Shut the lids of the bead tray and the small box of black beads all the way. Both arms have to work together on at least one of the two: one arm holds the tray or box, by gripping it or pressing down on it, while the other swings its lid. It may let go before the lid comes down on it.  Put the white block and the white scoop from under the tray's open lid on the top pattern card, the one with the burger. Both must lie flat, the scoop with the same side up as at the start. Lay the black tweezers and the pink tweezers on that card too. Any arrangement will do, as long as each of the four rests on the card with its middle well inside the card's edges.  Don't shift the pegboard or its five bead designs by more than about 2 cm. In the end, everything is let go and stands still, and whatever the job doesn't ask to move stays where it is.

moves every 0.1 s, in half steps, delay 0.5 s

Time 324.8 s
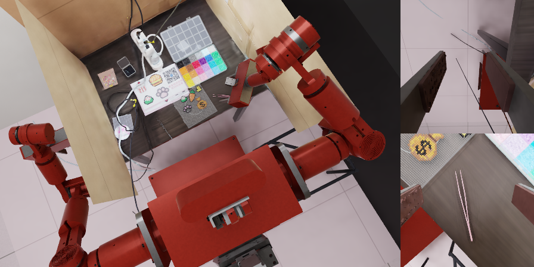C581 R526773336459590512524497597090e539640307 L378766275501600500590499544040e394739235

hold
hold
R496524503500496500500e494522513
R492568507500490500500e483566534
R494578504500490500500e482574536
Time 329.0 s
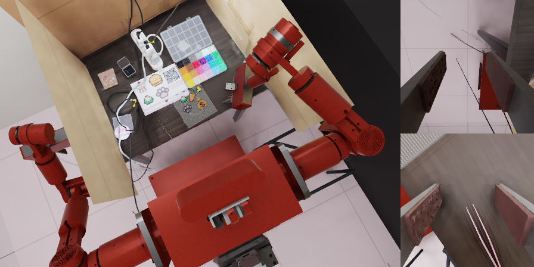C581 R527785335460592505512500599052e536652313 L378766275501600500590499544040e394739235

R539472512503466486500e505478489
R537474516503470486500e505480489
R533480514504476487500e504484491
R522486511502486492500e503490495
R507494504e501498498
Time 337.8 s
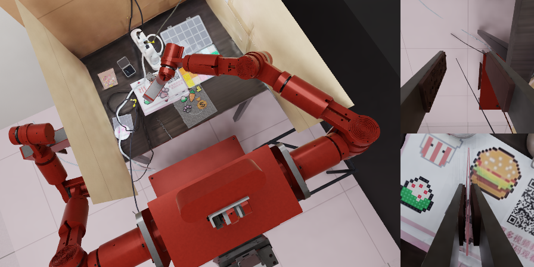C581 R453783343473594518554499584004e533679321 L378766275501600500590499544040e394739235

R500500500500500500540
R500500500500500500539
R500500500500500500520
hold
hold
hold
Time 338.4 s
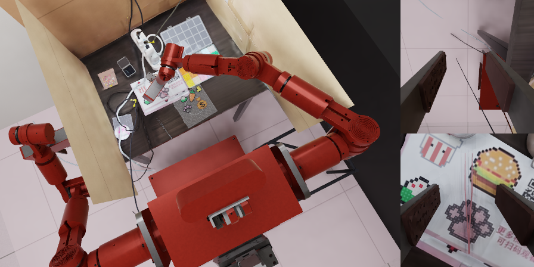C581 R453783343473594518554499584064e533679321 L378766275501600500590499544040e394739235

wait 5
R505496507504498497500e500496500
R518488531509494491500e499490497
R535474557514488485500e499482497
R546458578519482478500e500474496
R554440591522480473500e499472493
R560426592521480470500e499470493
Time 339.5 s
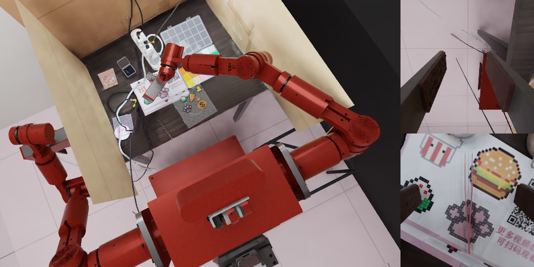C581 R454783343473595519554499584094e533678321 L378766275501600500590499544040e394739235

R561416585519478469500e501468494
R556410576517478470500e502470492
R549412564513482473500e500474491
R542422547509484478500e500478491
R531438533506488483500e501480494
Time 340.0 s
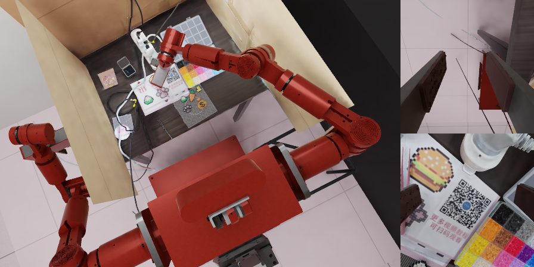C581 R465772361488594531538476590094e533673320 L378766275501600500590499544040e394739235

R515464519504494491500e502490496
R506486505e501496498
hold
hold
hold
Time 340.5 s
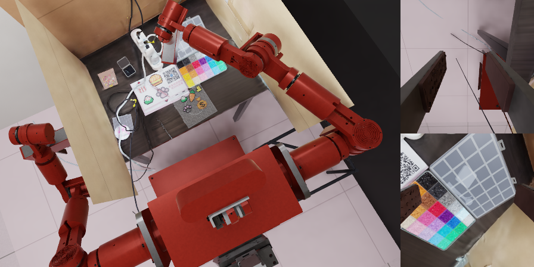C581 R478750378504591542512458590094e533666318 L378766275501600500590499544040e394739235

hold
R496502503499502502500e499506502
R488502505498508508500e498514504
R479504512499516515500e498520504
R472510517498524523500e497532505
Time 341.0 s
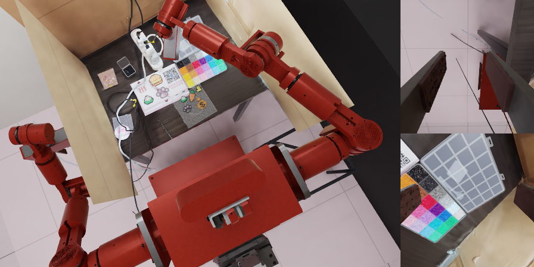C581 R480747380506590543509456590094e534665318 L378766275501600500590499544040e394739235

R469512523497530530500e496542507
R471512528496536531500e497550505
R475512537497540534500e496560505
R485520539493546537500e498558504
R497520547492550539500e495564496
R510522552493554537500e495564488
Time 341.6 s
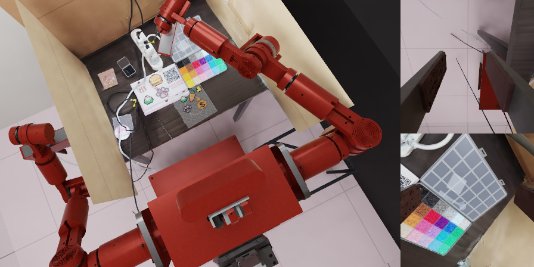C581 R475747383499591542528460587094e533670319 L378766275501600500590499544040e394739235

R525528548491556536500e500568491
R539524552494554535500e503574488
R551528547495554533500e504570487
R558530542495552529500e507562486
R560528536496546522500e506548487
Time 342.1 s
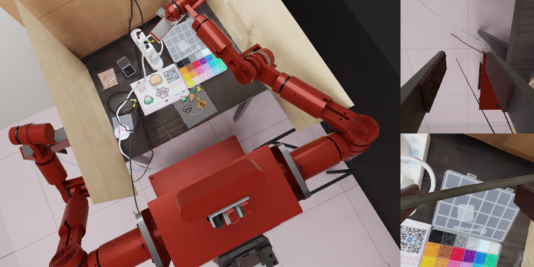C581 R471751395485590541573482566094e533686320 L378766275501600500590499544040e394739235

R560522532497540519500e506544487
R554518522498532517500e506538487
R540516513498524513500e503528488
R523510507499514506500e503514495
R507502504e501504498
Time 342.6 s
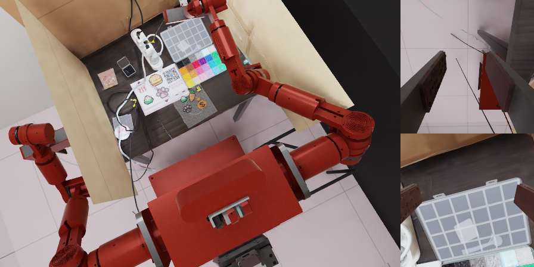C581 R483757408480586546597511522094e534703317 L378766275501600500590499544040e394739235

hold
hold
hold
hold
hold
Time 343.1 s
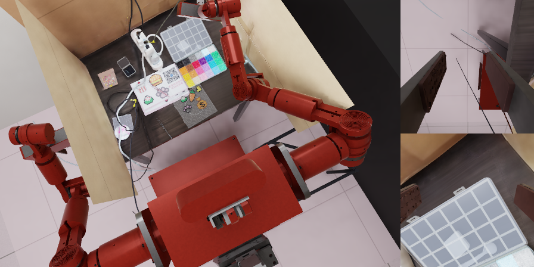C581 R494761413481585550598522499094e536710315 L378766275501600500590499544040e394739235

hold
hold
L498504499e500502496
L495520496499498502500e502512487
L495540488498494504500e504522473
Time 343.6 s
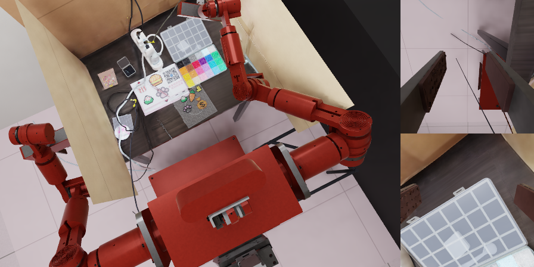C581 R494760413481584550597522499094e536710315 L378766275501600500590499544040e394740235

L490558480497492505500e505532458
L486576473496492507500e508540444
L484592463496490509500e511544432
L483602452495490511500e514546418
L485610439494492513500e515544405
L487618427493496514500e520542392
L490618415492500516500e521534384
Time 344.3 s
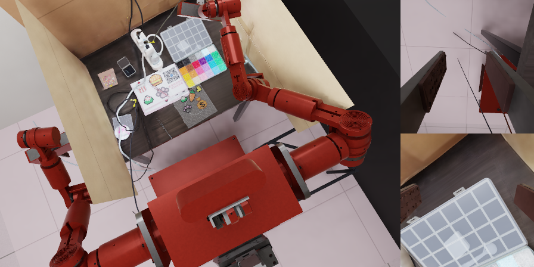C581 R494760413481584550597522499094e536710315 L376776272498600499588502548040e395745227

L496616403494502517500e524526374
L503610393495506515500e527514368
L516606385494512513500e527502366
L527596382496516509500e527488366
L539586379497518505500e527476368
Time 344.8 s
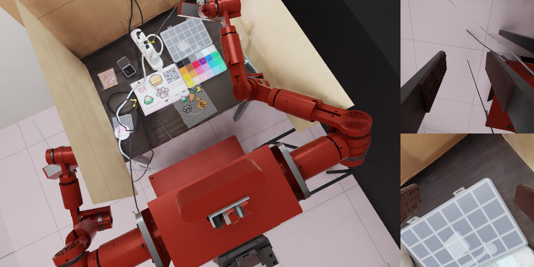C581 R494760413481584550597522499094e536710315 L372805257486599494583515553040e399756203

L556578376497522501500e525464372
L571566372496524498500e521452379
L586554375497526492500e519444389
L596540382499526488500e515438401
L603526385501524485500e513432410
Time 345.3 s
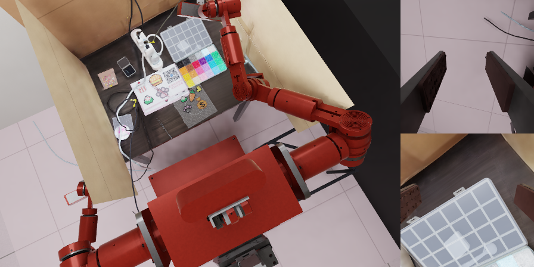C581 R494760413481584550597522499094e536710315 L376833228474596493585527545039e406757168

L611516387500524482500e508430419
L611504396499520479500e506432434
L608494406500518478500e503436444
L600488418501516480500e502440454
L589484428500512482500e500448464
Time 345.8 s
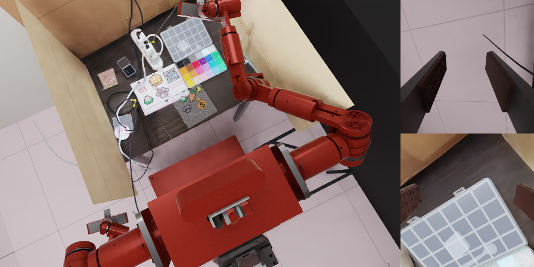C581 R494760413481584550597522499094e536710315 L397848197478598498594522525039e411743138

L573482442500508482500e498456472
L551484458500506487500e498468481
L530490475501504494500e500482491
L511496492e500494496
hold
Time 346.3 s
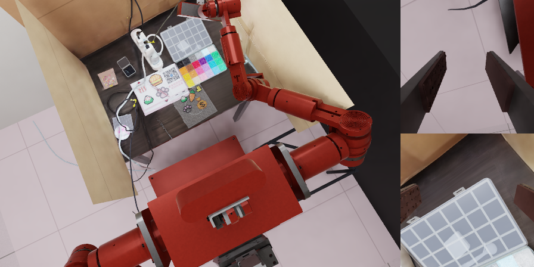C581 R494760413481584550597522499094e536710315 L425847172496600501600503508039e412727122

hold
hold
hold
L501500503e499502502
L502500510502498501500e496504503
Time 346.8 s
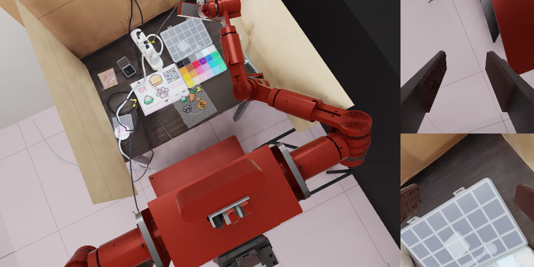C581 R494760413481584550597522499094e536710315 L435844165504600502600496504039e412720118

L504496524506496501500e496504503
L507494537511496501500e494504504
L509492545513494500500e490504506
L514488554517492497500e488506505
L519484561520490496500e486506506
L526478566522490495500e485508508
L535472570523490494500e484508510
L541466571523490489500e484510510
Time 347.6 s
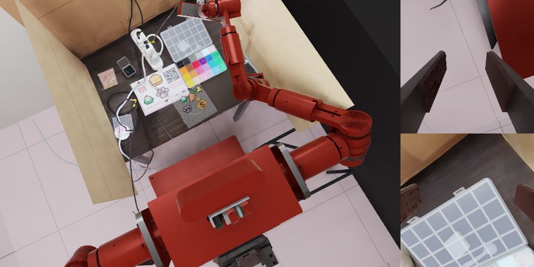C581 R494760413481584550597522499094e536710315 L436843170504600507600496507039e411721119

L547460572525490485500e481508511
L553454568526490484500e481508511
L562448564526490479500e481508511
L569442558523492476500e480508513
L573438551521494475500e480508513
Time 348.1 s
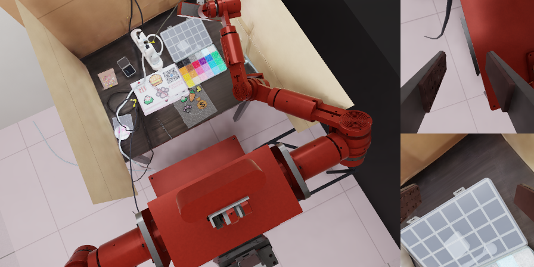C581 R494760413481584550597522499094e536710315 L443838187507596527598488516039e407723121

L575434543520496472500e480508513
L575430532517498470500e480506513
L574430523515498469500e480506513
L573430514513500469500e483506512
L571432506510502471500e486506511
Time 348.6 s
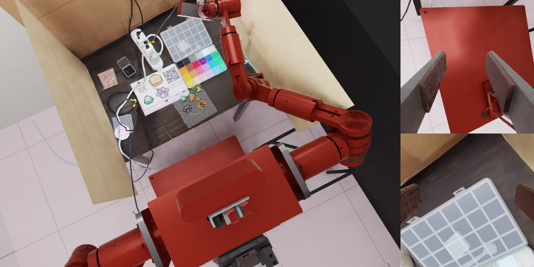C581 R494760413481584550597522499094e536710315 L460824204521584550591465521039e402725124

L566436497507502472500e486506511
L559440493504502473500e486504511
L554444489505504476500e487504509
L545452486503504479500e489502508
L536460486502504483500e490502506
